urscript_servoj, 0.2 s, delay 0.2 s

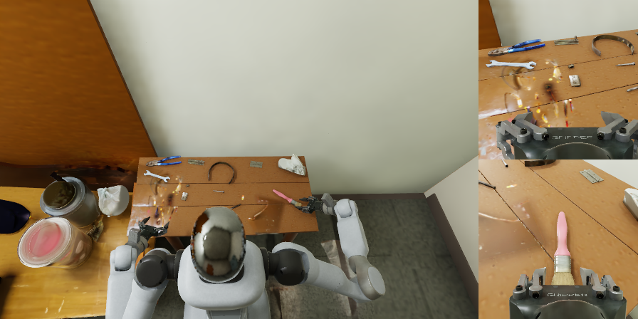R joints -87 27 39 88 24 -9 -60, 404 -410 32, 43 56 -70, 80 -60 1, 52. L joints 129 -72 -73 -137 -27 31 32, 293 329 119, 77 -24 -59, -28 -96 2, 102. Camera -175 -31 1391, 54 -3 -84, -3 -100 2
servoj([-1.5181, 0.4751, 0.6879, 1.5296, 0.4250, -0.1621, -1.0469]) # right
rq_move(126) # right
servoj([2.2532, -1.2583, -1.2758, -2.3897, -0.4747, 0.5471, 0.5514]) # left
rq_move(0) # left

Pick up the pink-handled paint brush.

servoj([-1.4802, 0.4897, 0.6454, 1.5213, 0.4116, -0.1662, -1.0348]) # right
rq_move(129) # right
